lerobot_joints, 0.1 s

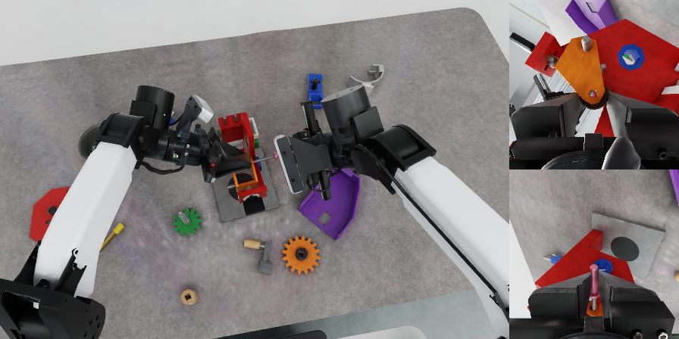R joints 18 102 88 -42 -16 -79, 418 -110 184, 42 44 -79, -86 -10 -51, 8. L joints -21 130 121 -58 61 32, 417 -19 186, -15 -89 -43, 86 10 -50, 27. Camera 162 1 748, 38 -6 -92, -16 -99 0
{"right_j1.pos": 18.1, "right_j2.pos": 102.1, "right_j3.pos": 88.3, "right_j4.pos": -42.5, "right_j5.pos": -16.5, "right_j6.pos": -79.3, "right_grip.pos": 8, "left_j1.pos": -20.9, "left_j2.pos": 130.5, "left_j3.pos": 120.8, "left_j4.pos": -57.6, "left_j5.pos": 61.1, "left_j6.pos": 31.8, "left_grip.pos": 30}

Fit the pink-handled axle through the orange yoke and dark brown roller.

{"right_j1.pos": 18.6, "right_j2.pos": 102.7, "right_j3.pos": 89.2, "right_j4.pos": -42.8, "right_j5.pos": -16.4, "right_j6.pos": -78.6, "right_grip.pos": 0, "left_j1.pos": -21.3, "left_j2.pos": 130.5, "left_j3.pos": 120.5, "left_j4.pos": -57.1, "left_j5.pos": 61.2, "left_j6.pos": 31.8, "left_grip.pos": 0}
